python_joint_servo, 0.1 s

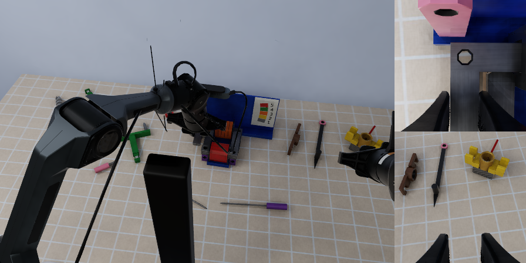R joints -3 59 -36 -4 26 7, 287 -312 210, 71 -7 -70, -9 -100 1, 25. L joints -31 130 -101 11 46 -37, 457 43 44, 36 -2 -93, -4 -100 1, 20. Camera -191 -49 766, 67 10 -74, 15 -99 0
right.servo_j([-0.044, 1.024, -0.626, -0.070, 0.459, 0.114])
right.gripper.move(0.025)
left.servo_j([-0.535, 2.273, -1.768, 0.197, 0.808, -0.649])
left.gripper.move(0.020)

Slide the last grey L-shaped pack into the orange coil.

left.servo_j([-0.555, 2.284, -1.802, 0.186, 0.819, -0.664])
left.gripper.move(0.007)
